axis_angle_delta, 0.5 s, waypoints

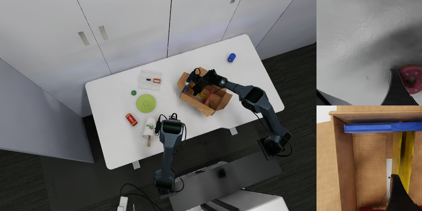R 447 -63 111, 13 12 -98, 64 -76 0, 29. L 257 170 12, 0 1 -100, 88 -48 -1, 33. Camera 48 321 1455, 26 -9 -96, -32 -95 0

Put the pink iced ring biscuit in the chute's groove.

right position: 2.3 0.7 1.5; rotation: 0.34 -0.69 -0.64 11.9; gripper: 3.0
left position: 0.2 -0.3 -0.4; rotation: -0.49 -0.77 -0.41 0.5; gripper: 2.9
